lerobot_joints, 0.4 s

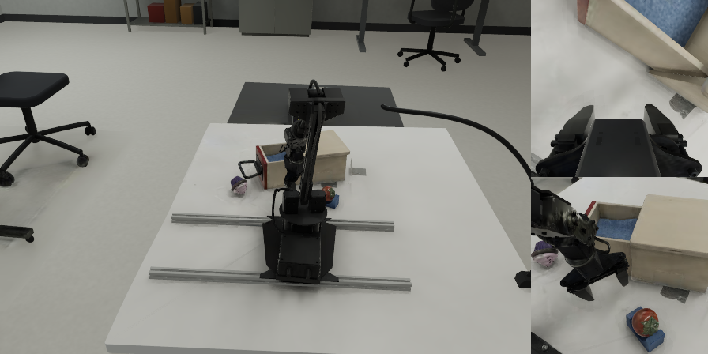R joints 11 -16 63 -16 26 -28, 197 18 58, 31 -5 -95, 74 -61 28, 50. Camera -868 -6 725, 85 9 -52, 11 -99 0
{"j1.pos": 11.1, "j2.pos": -15.6, "j3.pos": 62.9, "j4.pos": -15.8, "j5.pos": 26.1, "j6.pos": -28.1, "grip.pos": 96}

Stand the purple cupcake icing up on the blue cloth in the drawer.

{"j1.pos": 24.1, "j2.pos": -13.9, "j3.pos": 70.9, "j4.pos": -15.2, "j5.pos": 3.9, "j6.pos": -13.4, "grip.pos": 98}
